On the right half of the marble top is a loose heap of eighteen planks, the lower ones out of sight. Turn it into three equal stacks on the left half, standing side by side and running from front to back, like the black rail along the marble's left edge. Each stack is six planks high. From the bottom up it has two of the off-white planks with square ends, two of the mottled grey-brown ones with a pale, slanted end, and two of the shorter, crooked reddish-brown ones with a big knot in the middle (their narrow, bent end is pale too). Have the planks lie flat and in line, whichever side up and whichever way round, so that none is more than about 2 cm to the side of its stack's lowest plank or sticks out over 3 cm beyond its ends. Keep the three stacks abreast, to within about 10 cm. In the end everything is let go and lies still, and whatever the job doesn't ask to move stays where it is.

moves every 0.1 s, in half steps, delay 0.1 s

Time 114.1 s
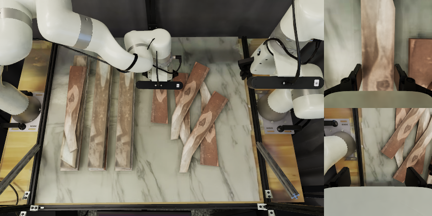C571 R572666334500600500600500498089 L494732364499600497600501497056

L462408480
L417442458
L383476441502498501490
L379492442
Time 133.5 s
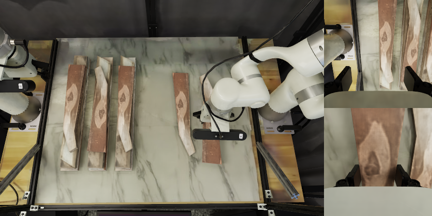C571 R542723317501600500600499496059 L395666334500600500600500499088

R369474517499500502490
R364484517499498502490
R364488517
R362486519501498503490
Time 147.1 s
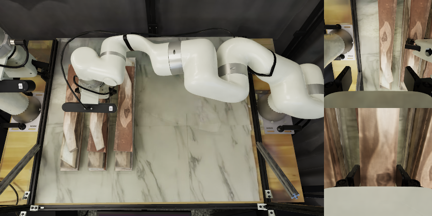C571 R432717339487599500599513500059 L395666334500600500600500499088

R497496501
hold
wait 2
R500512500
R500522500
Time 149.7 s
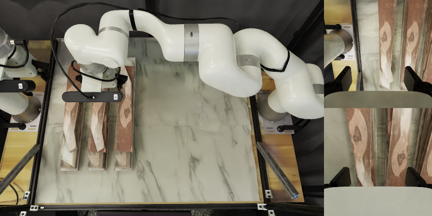C571 R447694338500600500600500499089 L395666334500600500600500499088

hold
hold
hold
hold
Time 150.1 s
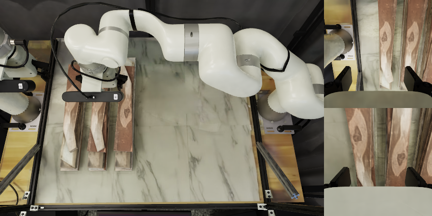C571 R447694338500600500600500499089 L395666334500600500600500499088

hold
hold
hold
hold
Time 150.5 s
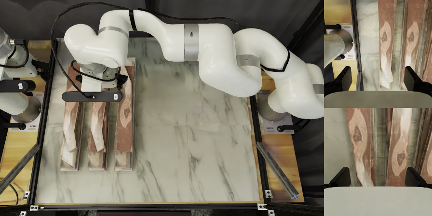C571 R447694338500600500600500499089 L395666334500600500600500499088

done
